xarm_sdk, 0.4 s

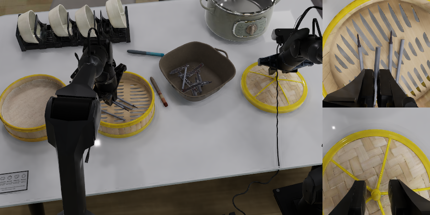R 431 -354 74, 44 -6 -90, -15 -99 -1, 24. L 404 179 83, 7 -4 -100, 73 -67 8, 2. Camera -298 165 966, 59 -12 -80, -18 -98 1
right.set_servo_cartesian([431.0, -354.3, 74.2, -179.4, -26.1, -8.8])
right.set_gripper_position(223)
left.set_servo_cartesian([403.7, 179.2, 83.0, 175.4, -1.1, 47.5])
left.set_gripper_position(23)

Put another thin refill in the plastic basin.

right.set_servo_cartesian([431.0, -354.1, 74.3, -179.4, -26.1, -8.9])
right.set_gripper_position(226)
left.set_servo_cartesian([421.2, 134.8, 175.1, 162.8, -6.8, 39.0])
left.set_gripper_position(0)
